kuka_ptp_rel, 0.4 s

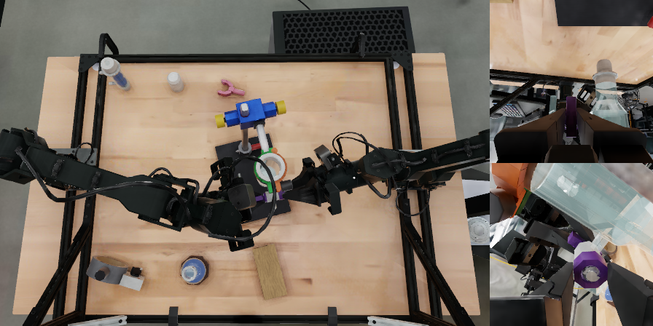R joints 8 74 19 56 -7 56, -67 -87 228, -24 97 0, 56 14 -82, 23. L joints -16 102 86 -28 -23 -21, -83 -26 228, 18 -74 -65, 97 24 -1, 10. Camera -160 -3 949, 21 1 -98, 0 -100 -1

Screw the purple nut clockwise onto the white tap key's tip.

R: PTP_REL {A1 -0.30, A2 0.64, A3 -0.10, A4 0.83, A5 -0.80, A6 42.24}
R: GRIP(0.0)
L: PTP_REL {A1 0.23, A2 0.21, A3 0.38, A4 -0.23, A5 0.22, A6 0.25}
L: GRIP(0.0)
